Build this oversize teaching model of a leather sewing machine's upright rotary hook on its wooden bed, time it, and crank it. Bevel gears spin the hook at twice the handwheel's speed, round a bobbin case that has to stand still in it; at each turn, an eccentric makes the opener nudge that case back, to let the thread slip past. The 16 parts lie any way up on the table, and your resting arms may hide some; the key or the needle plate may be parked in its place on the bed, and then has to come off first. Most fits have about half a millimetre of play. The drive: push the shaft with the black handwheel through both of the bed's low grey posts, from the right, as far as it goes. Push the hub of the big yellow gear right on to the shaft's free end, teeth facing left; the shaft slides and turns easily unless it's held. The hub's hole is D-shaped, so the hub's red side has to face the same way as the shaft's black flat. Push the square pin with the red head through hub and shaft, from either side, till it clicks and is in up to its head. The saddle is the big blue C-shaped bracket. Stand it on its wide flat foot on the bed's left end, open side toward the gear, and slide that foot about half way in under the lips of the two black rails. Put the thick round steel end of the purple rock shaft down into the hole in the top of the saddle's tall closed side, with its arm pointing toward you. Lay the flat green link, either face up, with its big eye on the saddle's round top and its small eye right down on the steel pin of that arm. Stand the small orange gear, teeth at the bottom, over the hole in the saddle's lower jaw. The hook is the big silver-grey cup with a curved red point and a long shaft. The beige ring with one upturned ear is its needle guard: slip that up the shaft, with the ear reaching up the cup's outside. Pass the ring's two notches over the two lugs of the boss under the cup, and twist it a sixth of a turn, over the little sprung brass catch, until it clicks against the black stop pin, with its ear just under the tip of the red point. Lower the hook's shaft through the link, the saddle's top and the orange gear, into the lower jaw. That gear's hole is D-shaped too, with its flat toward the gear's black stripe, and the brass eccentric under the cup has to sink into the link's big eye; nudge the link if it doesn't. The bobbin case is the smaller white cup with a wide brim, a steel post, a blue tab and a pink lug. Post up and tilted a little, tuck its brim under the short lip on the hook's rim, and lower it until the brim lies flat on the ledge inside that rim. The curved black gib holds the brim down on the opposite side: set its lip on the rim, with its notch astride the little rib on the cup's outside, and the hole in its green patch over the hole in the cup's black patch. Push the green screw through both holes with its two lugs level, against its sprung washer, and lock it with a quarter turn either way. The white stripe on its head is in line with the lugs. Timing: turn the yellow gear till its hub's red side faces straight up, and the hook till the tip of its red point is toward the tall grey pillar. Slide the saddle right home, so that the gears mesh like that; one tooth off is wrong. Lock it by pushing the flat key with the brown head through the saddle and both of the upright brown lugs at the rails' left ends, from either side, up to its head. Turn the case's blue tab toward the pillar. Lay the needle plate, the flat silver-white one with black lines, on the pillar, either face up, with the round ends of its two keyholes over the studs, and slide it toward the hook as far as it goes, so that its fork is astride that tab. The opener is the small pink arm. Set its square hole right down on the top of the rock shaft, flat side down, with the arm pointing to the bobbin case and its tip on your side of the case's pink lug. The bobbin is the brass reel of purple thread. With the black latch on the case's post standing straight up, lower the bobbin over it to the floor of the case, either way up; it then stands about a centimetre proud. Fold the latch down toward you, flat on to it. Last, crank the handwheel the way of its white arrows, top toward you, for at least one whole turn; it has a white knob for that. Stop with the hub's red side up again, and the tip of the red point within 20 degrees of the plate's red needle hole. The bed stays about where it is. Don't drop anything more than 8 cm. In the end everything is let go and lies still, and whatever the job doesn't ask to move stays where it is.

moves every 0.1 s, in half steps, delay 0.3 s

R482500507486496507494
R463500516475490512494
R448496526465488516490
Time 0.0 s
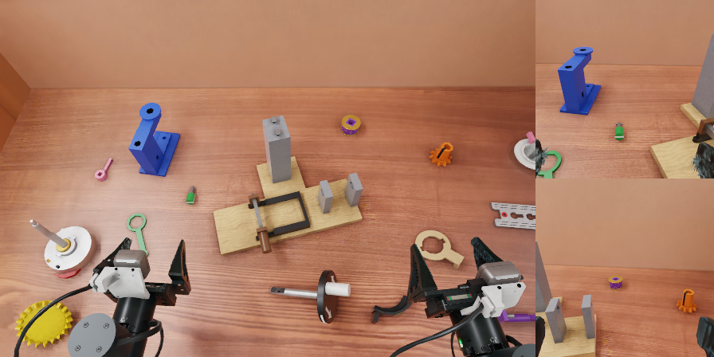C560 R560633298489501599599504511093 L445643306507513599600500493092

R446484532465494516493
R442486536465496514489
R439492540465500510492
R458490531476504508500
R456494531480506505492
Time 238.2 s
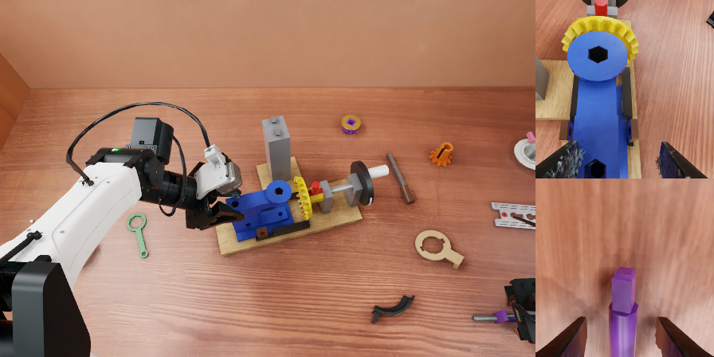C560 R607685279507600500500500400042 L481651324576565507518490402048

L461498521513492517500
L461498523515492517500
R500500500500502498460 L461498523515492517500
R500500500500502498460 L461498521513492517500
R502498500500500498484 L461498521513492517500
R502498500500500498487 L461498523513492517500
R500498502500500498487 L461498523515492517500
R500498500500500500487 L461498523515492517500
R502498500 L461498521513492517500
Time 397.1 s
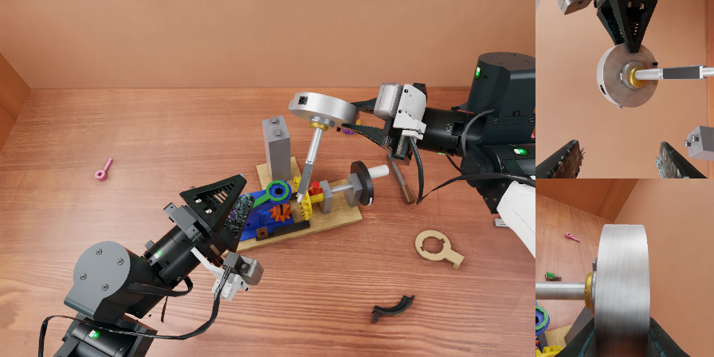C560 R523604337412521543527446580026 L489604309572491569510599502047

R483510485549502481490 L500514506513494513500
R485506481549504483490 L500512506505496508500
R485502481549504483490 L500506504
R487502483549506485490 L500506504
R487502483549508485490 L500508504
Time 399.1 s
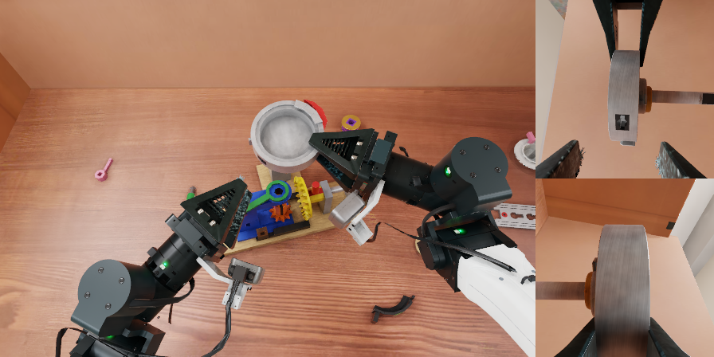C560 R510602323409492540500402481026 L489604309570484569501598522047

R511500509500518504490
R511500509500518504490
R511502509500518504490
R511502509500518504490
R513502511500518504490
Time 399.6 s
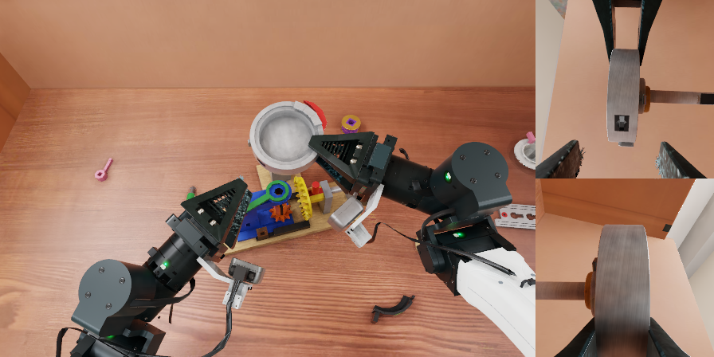C560 R510602323409491540500402478026 L489604309570483569501598522047

R513502511500518504490 L517498511498490500500
R513502511500518504490 L531496520498484498500
R513502511498518502490 L534490528498478498500
R513504511498518502490 L512478527502478498500
R513502511498518502490 L502462528506480496500
R513500511500518504490 L502450526510486493500
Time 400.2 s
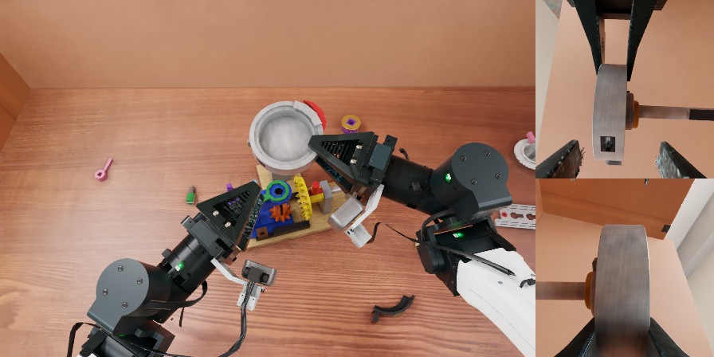C560 R510601323409491540500403477026 L495609310569488571499598518047

R513500511500518504490 L508454526508490493500
R513500511500518504490 L509460521506494494500
R513500511500518504490 L509458519506496494500
R513500511500518504490 L511456517508496493500
R513502511500518504490 L511456517508498493500
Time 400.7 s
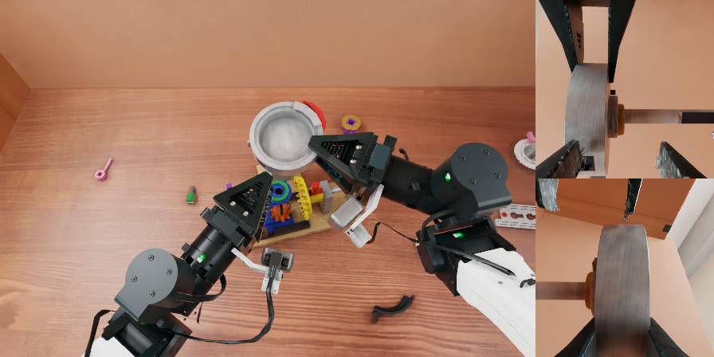C560 R510602323409491540500402478026 L497609314563489577497599517047

R511502509498516502490 L511458515508500495500
R508502505498512502490 L509458509508500495500
R506500502500510502490 L504456506508500495500
R506500500500510502490 L504458504508500493500
R504500500500508502490 L504456504508500493500
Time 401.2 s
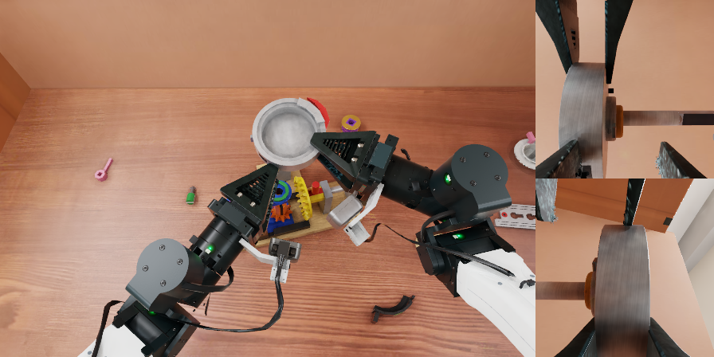C560 R511602324411490544499402478026 L499609317562490578496599516047

R504502500500508502490 L504458504508500493500
R504502500500508502490 L504458504508502493500
R504502500500508502490 L504458504508502493500
R504502500500508502490 L504458504508502493500
R504502500500508502490 L502458504508502495500
R504502500498508502490 L502458504508502495500
R502500500498506500490 L502458502508502493500
L502458502508500493500
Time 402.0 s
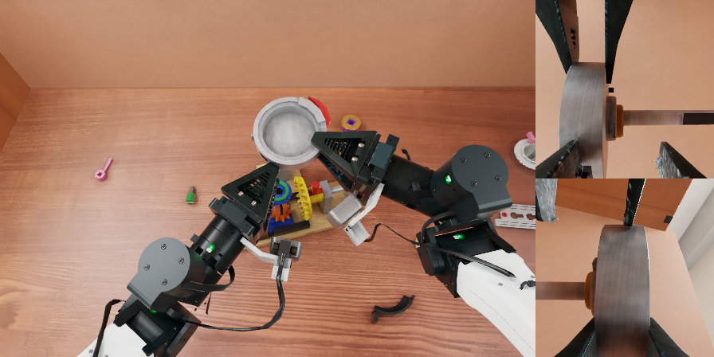C560 R511602324411490545499403478026 L499609317562489578496599516047

L502460504508500493500
L502460502508502495500
L502460502508502495500
L502460502508502495500
L502460502506502496500
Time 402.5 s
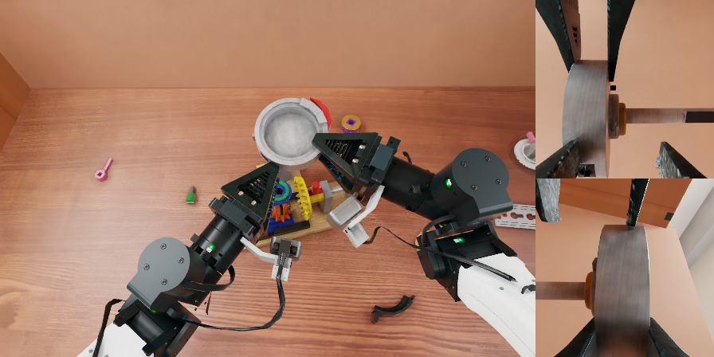C560 R511602324412490546499402478026 L499608317562489578496599517047

L502460502506502494500
L502460502508500493500
L502460502508500493500
L502462502508502495500
L502462502506502496500
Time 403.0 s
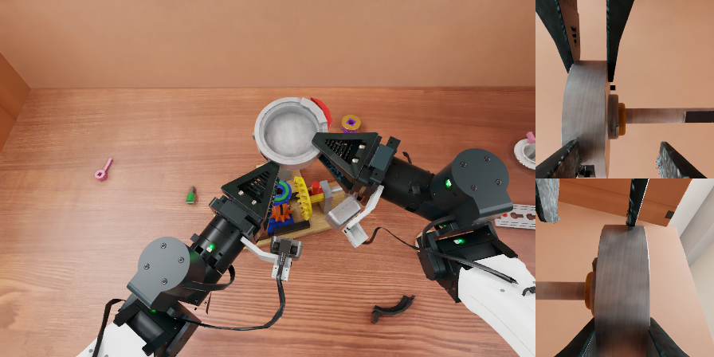C560 R511602324412490547499402478026 L499608317562489578496599517047

L502462502506502496500
L502462502508502493500
L502462502508502493500
L500474502504500496500
L498486502502500498500
L498492502500500500500
L498494502
L498494502
L498492502
L498492502
L498492502
L498492502
L498492502
L498492502
L500490500
L500488500
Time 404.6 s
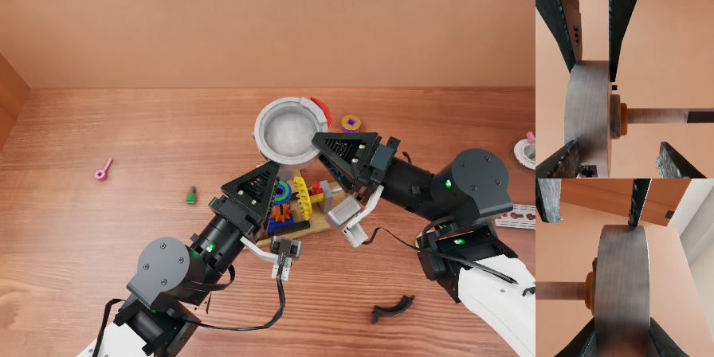C560 R511602324412490547499402478026 L499608317562489578496599517047

L500488500
L500484500
L500482500
L500478500506500496500
L500470500508500495500
L500468500508500495500
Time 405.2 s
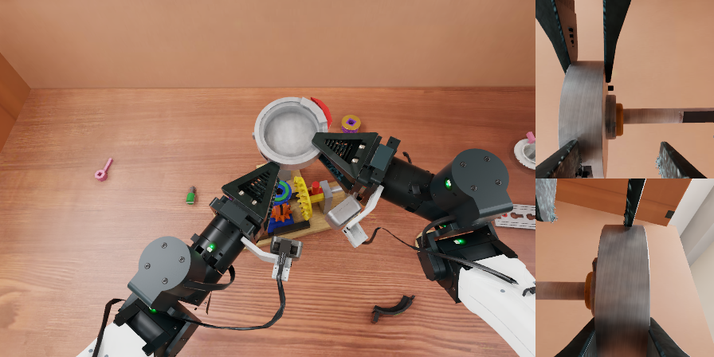C560 R511602324412490547499402478026 L499609317562491578495599515047

L500470502506502496500
L502466502508502493500
L502464502508500493500
L500462502508500493500
L500460502508500493500
L502460502508500493500
L502460502508500493500
L502462502508502495500
L500464502508500495500
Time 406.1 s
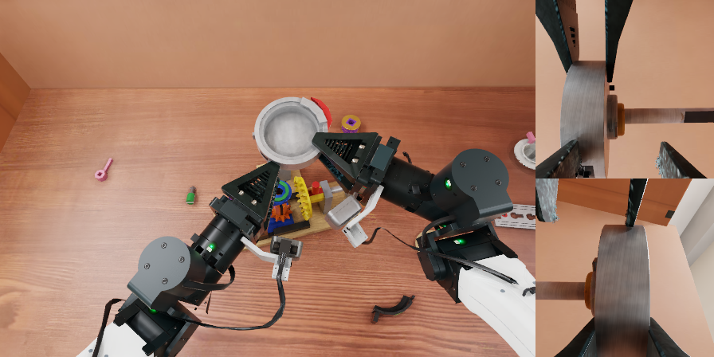C560 R511602324413490548499402478026 L499608317562489578496599517047

L502464502508502495500
L500466502506500496500
L500466502506500496500
L500466502508500493500
L500466502508500493500
L500466502508500495500
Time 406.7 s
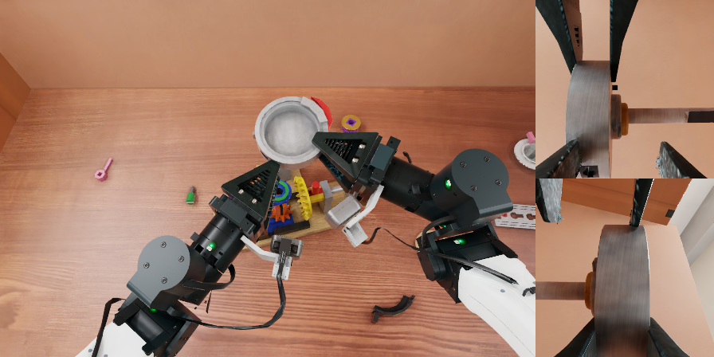C560 R512602324413490548499402478026 L499608317562489578496599517047

L500468502506500496500
L502468500506502496500
L502468500506502496500
L502468500508502495500
L500468502508500495500
L500468502506500496500
L500468502506500496500
L500468502506500494500
L500468502508500495500
L500468502508500495500
L500468500506502496500
L500468502506500496500
L500468502506500496500
L500468502508500495500
L500468502508500495500
L500476500506500496500
L500482500504500496500
L500486500
L500486500
L500486500
L500488500
L500488500
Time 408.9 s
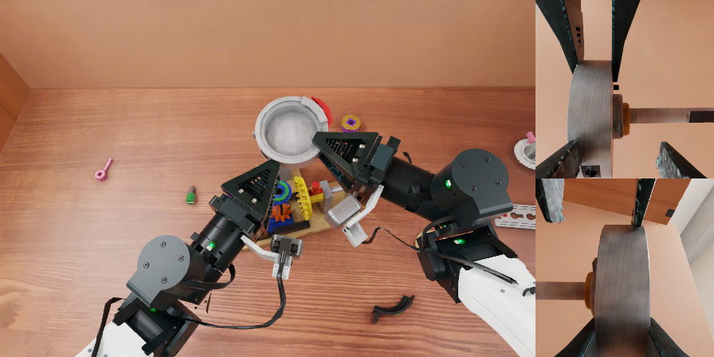C560 R512602324413490548499402478026 L499607317562488578497598517047

L498488500
L498488502
L500488500
L500488500
L500488500
L500488500
L500486500
L500482500
L500480500
L500476500506502496500
L500474502506502496500
L502472502506502496500
L500472502506500496500
L500472502506500496500
L500472502506500496500
L500472502506500496500
L500472502506500496500
L500472502506500496500
L500476502
L500486500
R502500504
R502500506 L498504500
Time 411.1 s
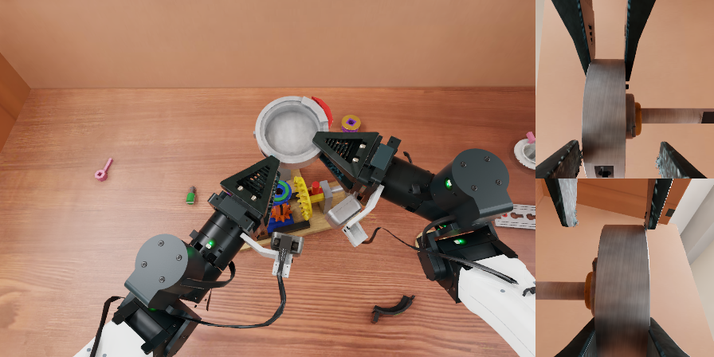C560 R511602323412491546499402478026 L499603317562485577498598520047

R502500506 L498504500
R502500506 L500506500
R504500506 L498504500
R502500506 L498506500
R502500506 L498506500
R502500506 L498506500
R502500506 L498506500
R504500506 L498506500
R502500506 L498506500
R502500504 L498506500
R502500504 L498506500
R502500504 L498506500
R502500504 L498506500
R502500504 L498506500
R502500504 L498506500
L500506500
L500506500
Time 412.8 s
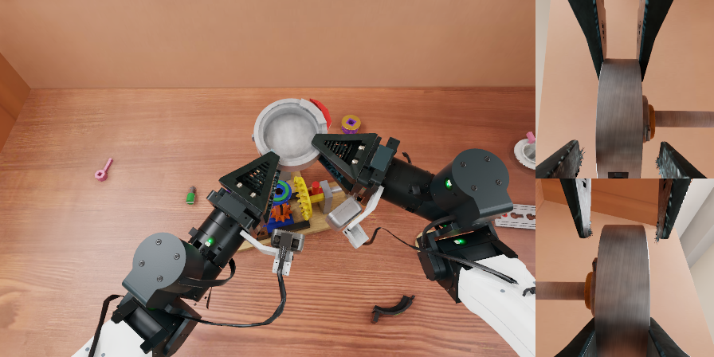C560 R511602324412491547499402478026 L499603318562485577499598520047

L500506500
L500506500498500500460
L500506500498500500460
L500506500498500500474
L500506498500500502475
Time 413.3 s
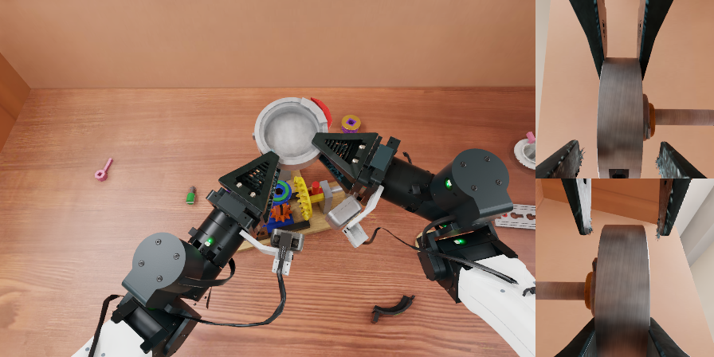C560 R511602324412490547499402478026 L499603318561485577499598520026

L500506500500500502475
L500506500
L500506500
L500506500
L500506500
L500506498
L500506498
L500506500
L500506500
L500506498
L500506498
L500506500
L500506500
L500506498
L500506498
L500506500
L500506500
L500506500
L500506498
L500506498
L500506500
L500506500
L500506500
L500506498
L500506498
L500506500
R500500500500500500516 L500506498
R500500500500500500516 L500506498
R500500500500500500514 L500506500
hold
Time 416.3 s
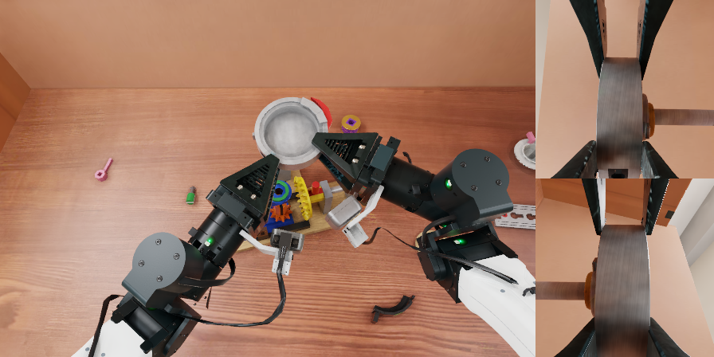C560 R511602324412490547499402478027 L499603318561485577499598520026

hold
hold
hold
hold
hold
hold
L500496498
L500496498
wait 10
R523504488 L470488500500492498490
R547506477 L442480500500484498490
R548506473 L436476500500482498490
R552508462498500502500 L424474505504476496490
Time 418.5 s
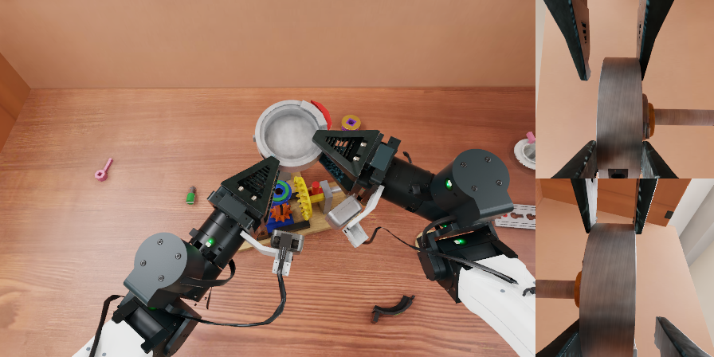C560 R512602324412490547499402478041 L499604318562486577498598519026

R549522459492498501500 L418474503506474496490
R542528463488498501500 L428480503504478496490
R538534469480502501500 L424480503504476496490
R536548476468508504500 L420482501504476498490
R531544480470510504500 L432486501504480498490
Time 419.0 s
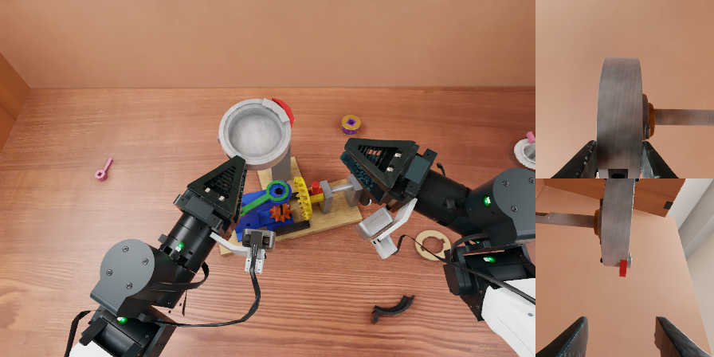C560 R524602319415489552498403476041 L484603318551488585494598517026

R535544484468514504500 L462484499504488498490
R543552487464520504500 L488486497
R551560489460526505500 L496490498
R553558488460528507500 L496488498
R555558490460528507500 L498486498
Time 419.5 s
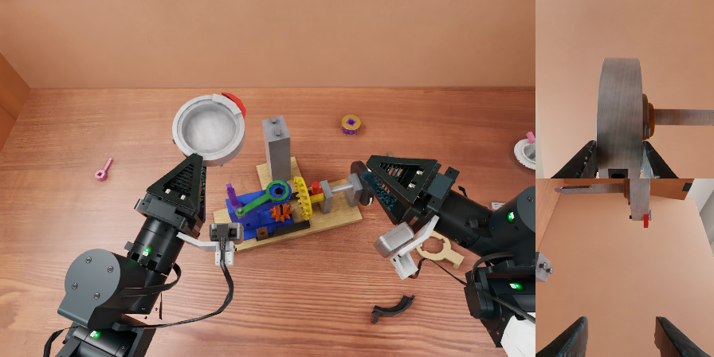C560 R531609316420500561497400497041 L473602319540487591492598517026

R555560490458530507500 L498486498
R553562488458528507500 L498486498
R553560488460530507500 L498486498
R553560490460528509500 L498486498
R555558490460528509500 L498486498
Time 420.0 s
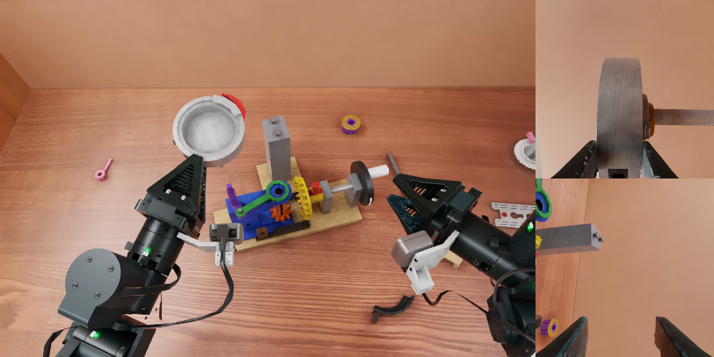C560 R543620313434518573502403526041 L473602319540488591492598517026

R555558490460528509500 L498486498
R553550490462528509500 L498488498
R553542490464528508500 L498488498
R554538494464528508500 L500490498
R556532496466526508500 L500490500
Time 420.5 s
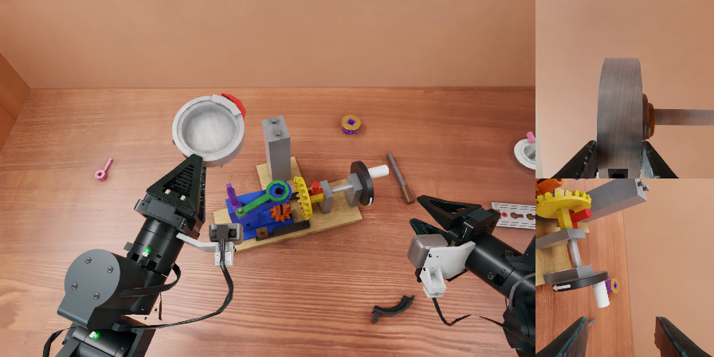C560 R554634310449539576513416552041 L473602319540487591493598517026

R556536496464526508500 L500492500
R556540496463526511505 L500492500
R556540496464526508505 L500492500
R556540496465526510500 L500492500
R556542494463526511500 L500492500
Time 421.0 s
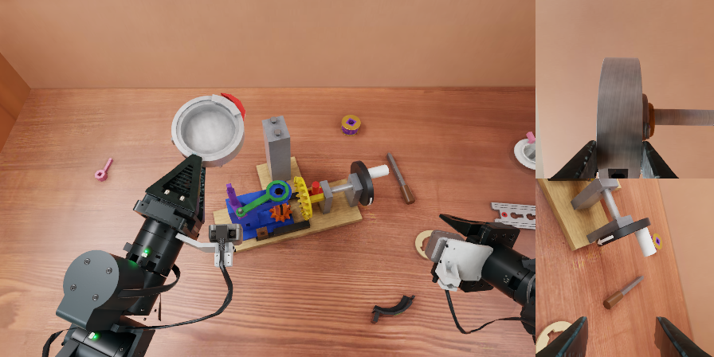C560 R565644307461559571528434570043 L473602319540487591493598518026

R558540496463526513500 L500492500
R558542496463524513500 L500492500
R558544494463524513500 L500492500
R556546492463524513500 L500492500
R554542494467522514500 L500492500
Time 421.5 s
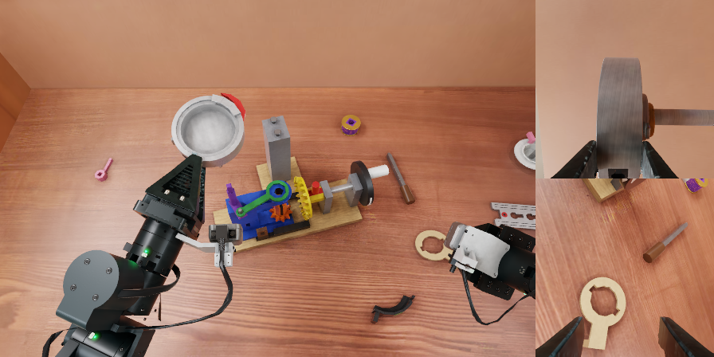C560 R576655304469576557545459579046 L473602319540487591493598518026

R548536495471520514500 L500492500
R540530497475518512500 L500492500
R524516500485512509500 L500492500
R520512503489510509500 L500492500
R518512501489510509500 L500492500
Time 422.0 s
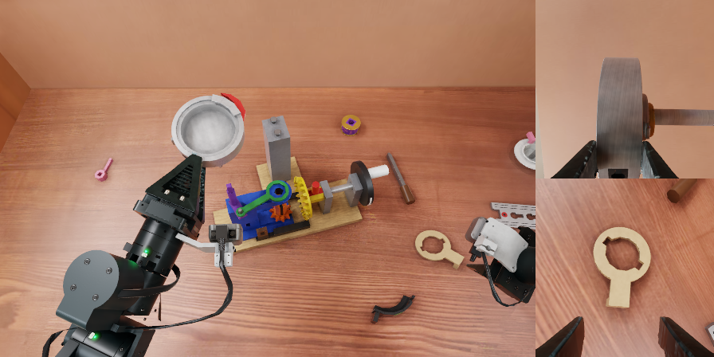C560 R587664302470586541557482580046 L473602319540487591493598518026

R516514501489510509500 L500496500
R514514501489510511500
R514512501491508511500
R514512503491508509500
R512512503491508509500
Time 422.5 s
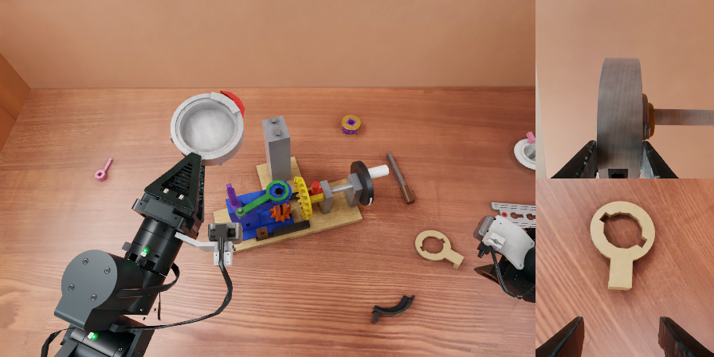C560 R590667301470589535561490578046 L473601319540486591493598518026

R510510503493508509500
R506506504497508508500
R502502504499506508500
R500500504499504508500
R500500506500504506500
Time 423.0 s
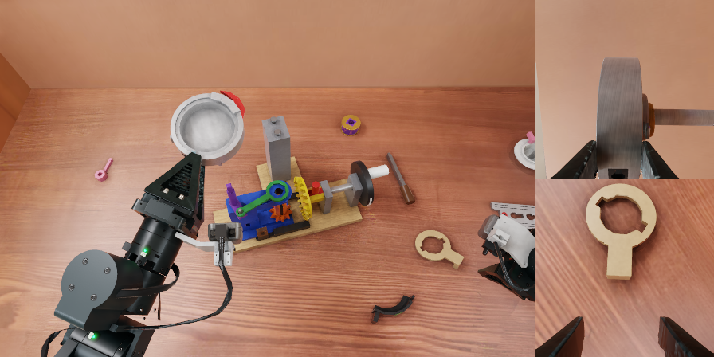C560 R593669300469590530564496577046 L473601319540486591493598518026

R500500506500504506500
R498500506500504506500
R500500506500504506500
R500500506500504506500
R498500506500504506500
R498500506500504506500
R498500506500504506500
R498500506500504506500
R498500506502502506500
R498500506502502506500
R498500506502502506500
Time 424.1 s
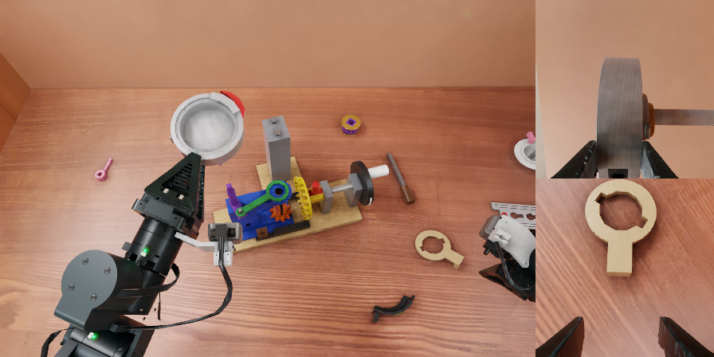C560 R593669300469590530564497576046 L473601319540486591493598518026

R498500506502502506500
R498500506502502506500
R498500506502502506500
R498498506502502506500
R498496506
R498496506
R498498504
hold
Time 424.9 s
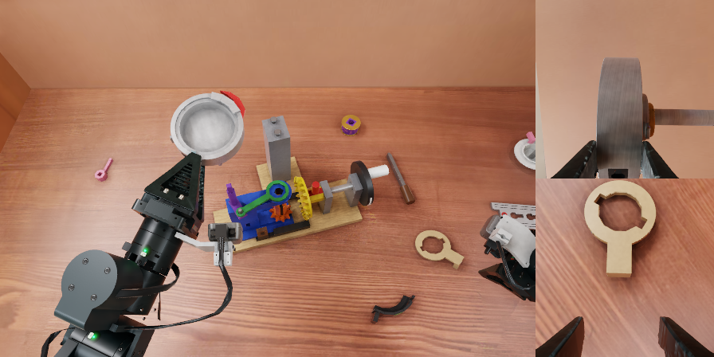C560 R593670300468590530565498576046 L473601319540486591493598518026

hold
R486522507498500502500
R477540512
R468552508494500502500
R463546492488500507500
R467544488488500505500
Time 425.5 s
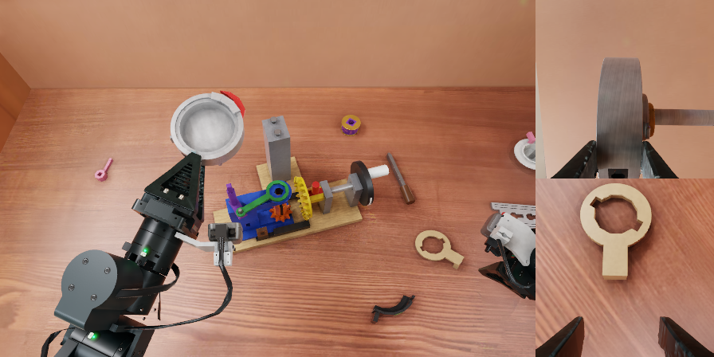C560 R594671303469589533566495575046 L473601319540486591493598518026

R473540492492500503500
R471542490492500503500
R473540486490500503500
R477536485490500503500
R479532485492500503500
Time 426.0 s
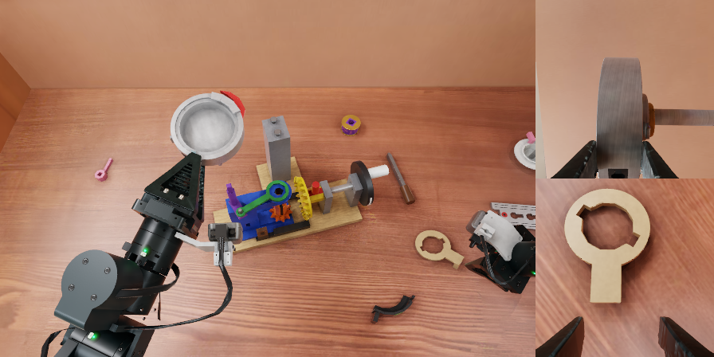C560 R590677305468589531566497575046 L473601319540486591493598518026

R479532485492498501500
R479532485492498501500
R479530485492498501500
R483526483492498501500
R485520481492498501500
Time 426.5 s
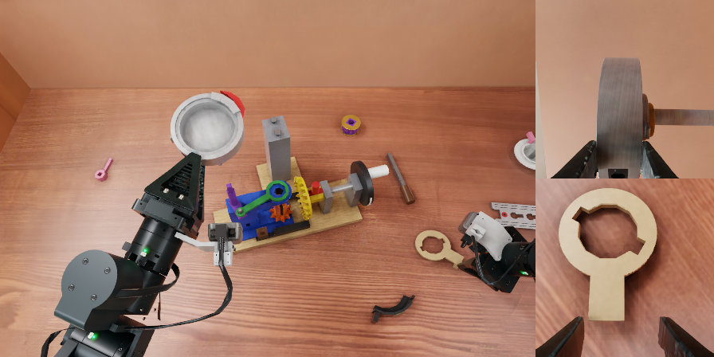C560 R589681306467589531566498575046 L473601319540486591493598518026

R487518481494498500500
R487518481494498500500
R487518481494498500500
R487516481494498500500
R487516481494498500500
R487516481494498500500
R487516481494498500500
R487516483494498500500
R489512487
R493508492
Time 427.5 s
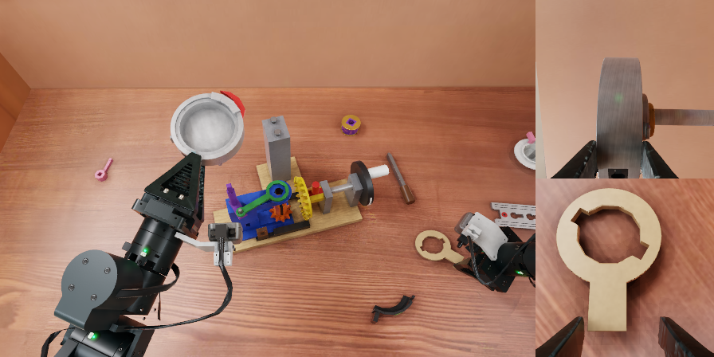C560 R588682306466589530566500575046 L473601319540486591493598518026

R496506494
R496506494
R496506494
R496506494
R496506494
R496506494
R498504496
hold
